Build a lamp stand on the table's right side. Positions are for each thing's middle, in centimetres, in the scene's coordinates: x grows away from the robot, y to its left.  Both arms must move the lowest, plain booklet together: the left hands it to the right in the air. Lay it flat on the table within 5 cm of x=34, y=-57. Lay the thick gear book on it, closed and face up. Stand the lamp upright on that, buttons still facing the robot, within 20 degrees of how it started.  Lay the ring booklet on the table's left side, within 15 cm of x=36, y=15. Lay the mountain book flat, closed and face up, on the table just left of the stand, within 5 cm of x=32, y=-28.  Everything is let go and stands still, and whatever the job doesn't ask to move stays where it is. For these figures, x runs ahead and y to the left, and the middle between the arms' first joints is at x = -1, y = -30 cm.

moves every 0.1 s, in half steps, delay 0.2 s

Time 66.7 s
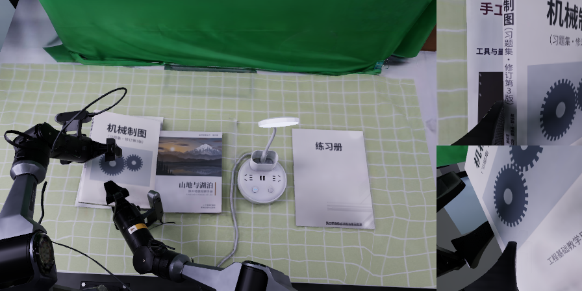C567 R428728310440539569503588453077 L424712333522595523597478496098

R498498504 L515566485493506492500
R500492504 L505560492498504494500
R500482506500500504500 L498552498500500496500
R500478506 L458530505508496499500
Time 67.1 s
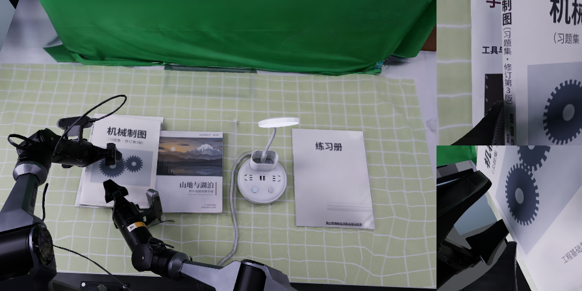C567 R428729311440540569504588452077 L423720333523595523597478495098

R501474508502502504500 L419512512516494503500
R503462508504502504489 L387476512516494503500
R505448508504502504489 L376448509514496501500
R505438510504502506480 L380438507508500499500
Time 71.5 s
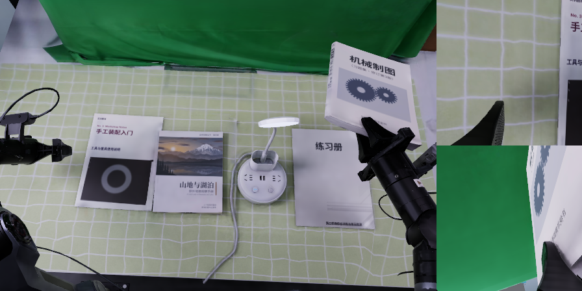C567 R571660325470526592481593467017 L391714335522592533597478496098

R501606452474460498490
R489608455474456500490
R485606457476454502490
R486552475492468501490
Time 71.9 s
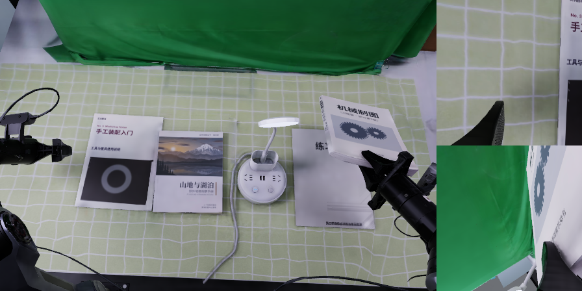C567 R577684315456547577485581443017 L391714335522592533597478496098

R489502493506482500490
R495466508516492501490
R495464510514496503490
R495462510514496503490
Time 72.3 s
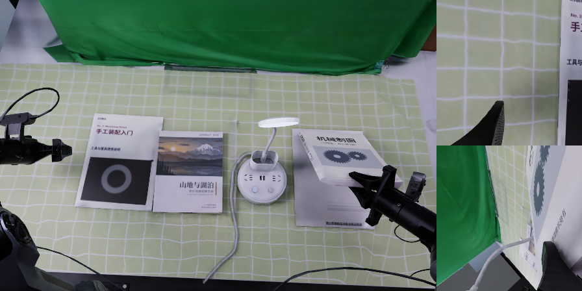C567 R576698309446556563494572431017 L391714335522592533597478496098

R495462510514496503490
R495464510514498503490
R497470510512498501490
R500480506508500499490
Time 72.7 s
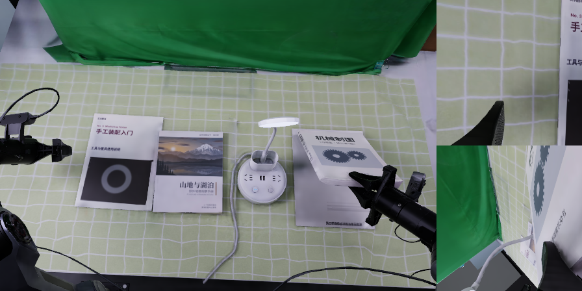C567 R575697309444554563494573432017 L391714335522592533597478496098

R502488502
R500494500
R498496498
hold
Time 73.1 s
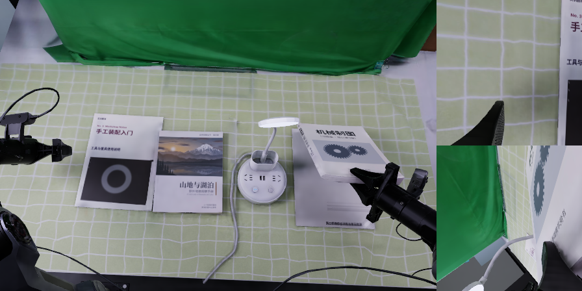C567 R575695310444551565494575435017 L391714335522592533597478496098

hold
hold
hold
hold
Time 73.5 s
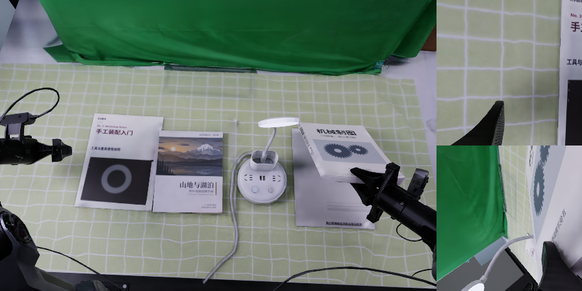C567 R575694310444551565494576435017 L391714335522592533597478496098

R498520498500500496490
R494538496499502492490
R494556496499504488490
R496564496497504486490
R499574482489504491514
R500584466480504497512
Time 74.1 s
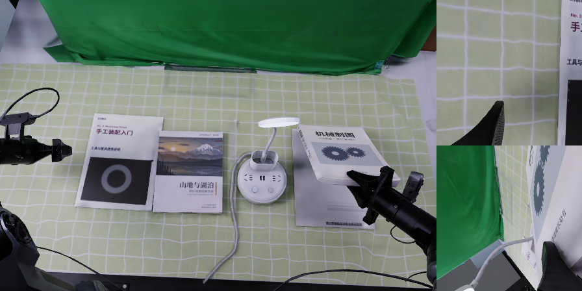C567 R574699310446553566497577436017 L391714335522592533597478496098

R499596458472502502520
R496614450462504505512
R499620452460504505517
R501618456460504505512
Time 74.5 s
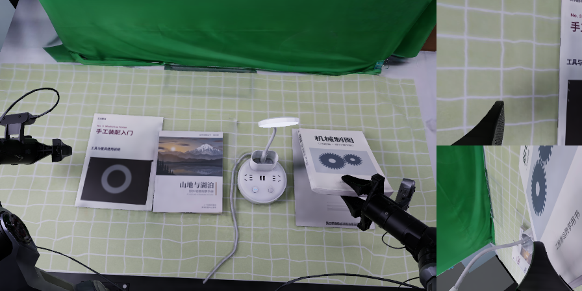C567 R573706307448556564500575434037 L391714335522592533597478496098

R503610464460504503517
R502604470462504503512
R500596474462504503517
R496590476462502503512
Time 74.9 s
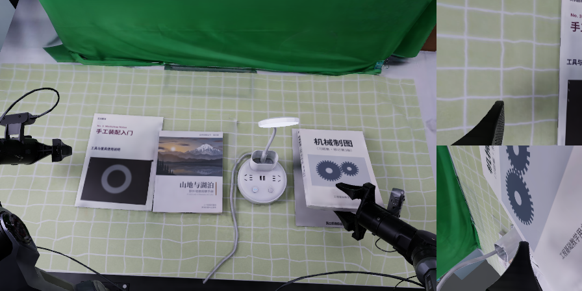C567 R573719303447563557498566425060 L391714335522592533597478496098

R496580478462502503510
R497572480462502503505
R498556474470504502500
R498546466476504502500
